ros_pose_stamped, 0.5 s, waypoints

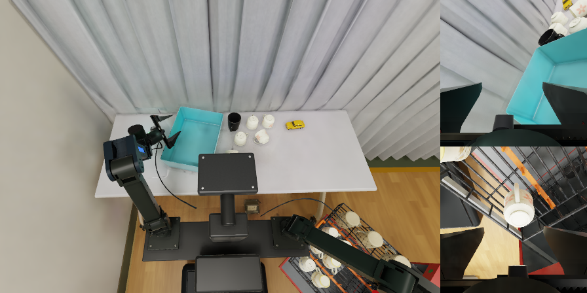R -300 -550 -54, -30 2 -95, -6 -100 0, 83. L 449 231 205, 69 -71 -16, -53 -34 -78, 84. Camera -84 23 993, 47 0 -88, 0 -100 0
right_pose: {position: {x: -0.2999, y: -0.5502, z: -0.0539}, orientation: {x: -0.988, y: 0.029, z: 0.154, w: 0.005}}
right_gripper: {position: 0.0833}
left_pose: {position: {x: 0.4493, y: 0.2309, z: 0.2050}, orientation: {x: -0.500, y: 0.574, z: -0.648, w: 0.034}}
left_gripper: {position: 0.0840}

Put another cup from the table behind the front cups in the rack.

right_pose: {position: {x: -0.1657, y: -0.5147, z: -0.0259}, orientation: {x: -0.961, y: -0.250, z: 0.082, w: -0.088}}
right_gripper: {position: 0.0837}
left_pose: {position: {x: 0.4494, y: 0.2309, z: 0.2052}, orientation: {x: -0.500, y: 0.574, z: -0.648, w: 0.035}}
left_gripper: {position: 0.0844}
